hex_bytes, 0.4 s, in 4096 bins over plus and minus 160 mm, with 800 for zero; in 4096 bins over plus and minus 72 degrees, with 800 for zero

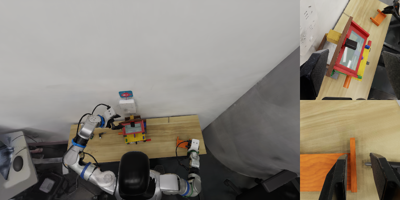R 316 1169 209, 15 71 69, 98 -1 -20, 25. L -147 869 276, 72 66 22, 42 -17 -89, 63. Camera 1205, 2 90 43, 100 -2 0

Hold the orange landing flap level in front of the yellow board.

7FB7F47FF800800800B2580080080080080080034D
